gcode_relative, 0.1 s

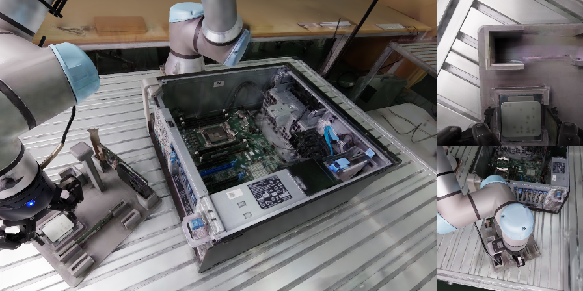R 471 -424 29, 0 0 -100, -48 87 0, 57. Camera 721 -273 495, -55 38 -74, 42 90 15

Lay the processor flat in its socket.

G91 G1 X0.0 Y0.0 Z0.0 A0.0 B0.0 C0.0 S56.9
